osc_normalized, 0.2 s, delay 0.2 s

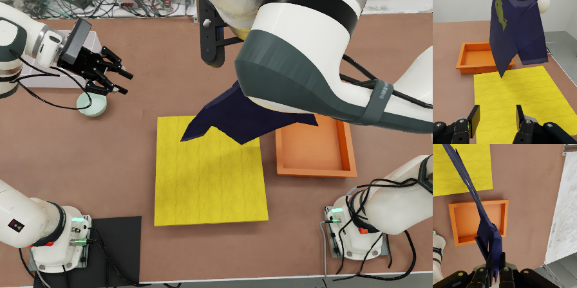R 240 -147 633, 36 -33 -87, 93 1 38, 12. L 328 218 405, -19 -80 -57, -98 21 2, 50. Camera -159 -10 1099, 39 -2 -92, -4 -100 1

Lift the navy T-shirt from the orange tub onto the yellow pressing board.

[-0.006, 0.033, -0.001, 0.000, -0.014, 0.014, 1.00, -0.009, -0.014, -0.004, -0.006, -0.012, -0.020, -0.14]
